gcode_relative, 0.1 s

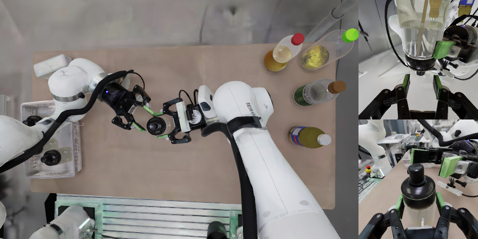R 437 -39 141, -21 95 -24, 98 22 0, 63. L 454 -22 214, -56 -79 26, 82 -58 1, 48. Camera 449 -206 852, 1 14 -99, 0 -99 -14

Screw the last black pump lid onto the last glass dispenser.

T1 G91 G1 X0.3 Y0.1 Z-8.7 A0.0 B0.0 C0.0 S22.6
T2 G91 G1 X-0.7 Y-0.2 Z-2.6 A2.1 B-2.0 C-0.7 S47.8
